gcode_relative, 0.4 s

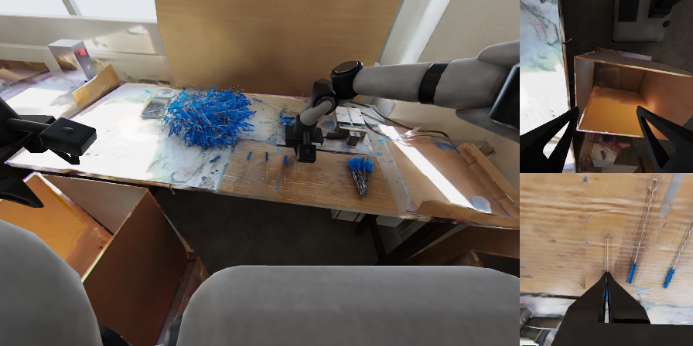R 512 -66 12, 0 1 -100, 8 100 1, 0. L 281 398 163, 3 1 -100, -100 -1 -3, 89. Base. Camera 62 61 412, 69 -1 -72, 0 -100 2

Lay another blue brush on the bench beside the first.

T1 G91 G1 X0.3 Y-7.0 Z33.3 A-1.2 B0.2 C-1.1 S0.0
